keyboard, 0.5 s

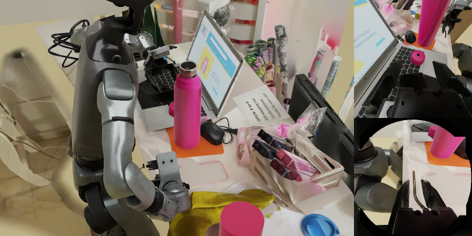R -34 905 840, -21 46 86, 97 1 23, 24. L -25 835 1149, 48 45 -75, -84 -2 -54, 66. Camera 917, 0 64 77, 100 0 0

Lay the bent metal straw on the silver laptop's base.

R> d1 f2 x5 L> a4 r5 w7
